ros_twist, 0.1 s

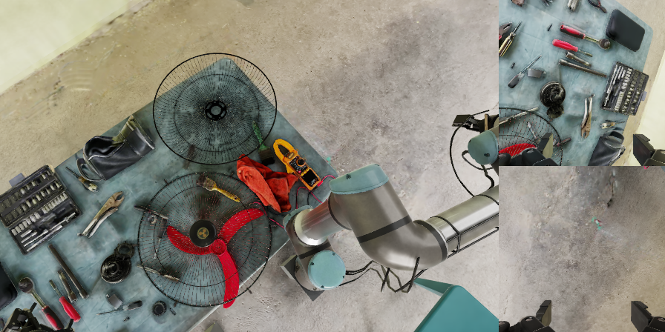R 42 -919 307, 25 -25 -93, 89 45 12, 88. L 382 332 440, 49 -2 -87, 83 31 46, 88. Camera 173 -110 1289, 22 -18 -96, -64 -77 0

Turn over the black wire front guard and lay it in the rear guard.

right_twist: {linear: {x: 0.000, y: 0.000, z: 0.000}, angular: {x: 0.00, y: 0.00, z: 0.00}}
right_gripper: {position: 0.088}
left_twist: {linear: {x: 0.000, y: 0.000, z: 0.000}, angular: {x: 0.86, y: -0.04, z: -1.54}}
left_gripper: {position: 0.088}
